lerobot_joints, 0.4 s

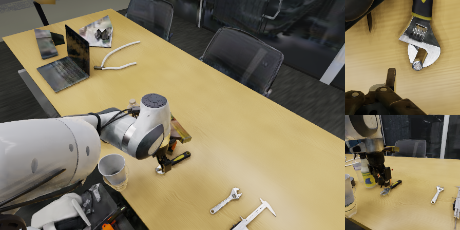R joints 21 -14 -4 -149 -2 135 -153, 404 124 75, 1 0 -100, -16 -99 0, 69. Camera 182 -212 805, 43 51 -75, 76 -65 0
{"j1.pos": 21.2, "j2.pos": -13.9, "j3.pos": -4.1, "j4.pos": -148.6, "j5.pos": -2.3, "j6.pos": 134.5, "j7.pos": -152.9, "grip.pos": 82}

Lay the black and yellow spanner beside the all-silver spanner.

{"j1.pos": 21.1, "j2.pos": -8.8, "j3.pos": -4.4, "j4.pos": -149.6, "j5.pos": -1.8, "j6.pos": 140.3, "j7.pos": -152.6, "grip.pos": 82}
